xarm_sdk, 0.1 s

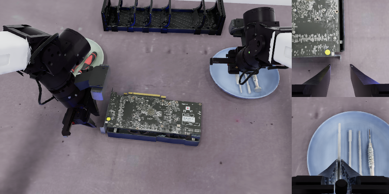R 495 -228 67, 53 5 -85, 8 -100 0, 5. L 288 120 69, 0 -34 -94, -100 1 0, 30. Camera -38 -41 621, 59 7 -81, 11 -99 0
right.set_servo_cartesian([494.7, -228.1, 66.5, -179.8, -32.3, 4.6])
right.set_gripper_position(45)
left.set_servo_cartesian([288.1, 120.3, 68.9, -179.8, -19.7, -90.8])
left.set_gripper_position(289)

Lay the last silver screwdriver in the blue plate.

right.set_servo_cartesian([499.6, -226.3, 46.9, -179.9, -32.2, 4.7])
right.set_gripper_position(0)
left.set_servo_cartesian([288.0, 120.3, 68.9, -179.8, -19.7, -90.8])
left.set_gripper_position(294)
